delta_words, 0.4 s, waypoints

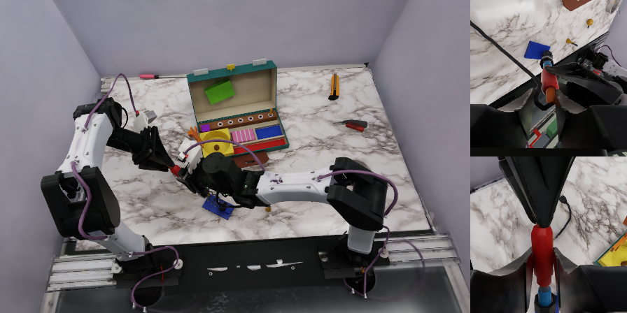R -164 742 348, -86 30 41, 44 2 90, 26. L -209 716 371, 70 71 7, 70 -71 11, 29. Camera 890, -1 88 48, 100 2 0

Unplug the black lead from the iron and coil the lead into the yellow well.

R right 11 down 27 near 6 tipnear 2 tipright 5 close 26 L left 5 up 15 away 11 tipaway 4 ccw 1 tipleft 2 close 29
